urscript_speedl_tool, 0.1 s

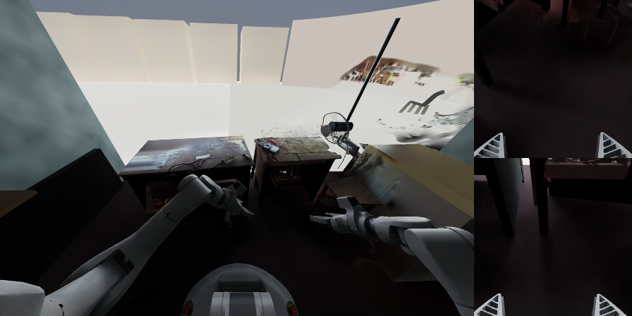R 419 601 375, -12 77 62, 98 1 18, 75. L 59 619 425, 51 80 32, 57 -4 -82, 75. Base. Camera 645, 1 57 82, 100 -2 0

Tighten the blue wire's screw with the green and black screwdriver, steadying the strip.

speedl(in_tool([0.095, 0.100, -0.175, 0.15, 0.11, -0.09]), a=5) # right
rq_move(98) # right
speedl(in_tool([0.249, 0.052, -0.029, -0.39, 0.09, 0.58]), a=5) # left
rq_move(98) # left
set_base([0.000, 0.000, 0.00])
